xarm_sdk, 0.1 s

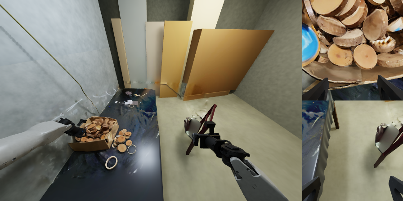R 450 -242 374, 79 0 -61, -1 -100 0, 89. L 574 666 184, 25 4 -97, -18 -98 -8, 64. Base. Camera 152 61 854, 81 0 -58, 0 -100 0
right.set_servo_cartesian([449.9, -241.8, 373.8, -179.9, -52.2, -0.5])
right.set_gripper_position(841)
left.set_servo_cartesian([574.5, 665.7, 183.8, -175.0, -14.0, -11.8])
left.set_gripper_position(605)
base.move(0.0, 0.0, 0.0)

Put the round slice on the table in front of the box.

right.set_servo_cartesian([450.0, -241.9, 373.8, -179.9, -52.2, -0.5])
left.set_servo_cartesian([573.4, 671.4, 180.3, -175.1, -13.4, -11.7])
left.set_gripper_position(601)
